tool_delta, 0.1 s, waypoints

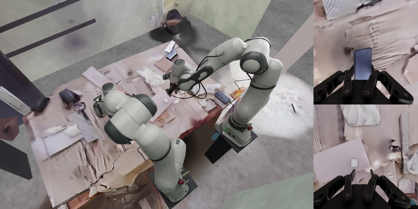R 127 1043 805, -4 100 5, 87 1 49, 55. L -310 1070 637, -7 100 6, -30 -8 95, 57. Camera 1154, 0 83 56, 100 0 0

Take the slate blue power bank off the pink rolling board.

R507478513500500500499 L510501514501498500459
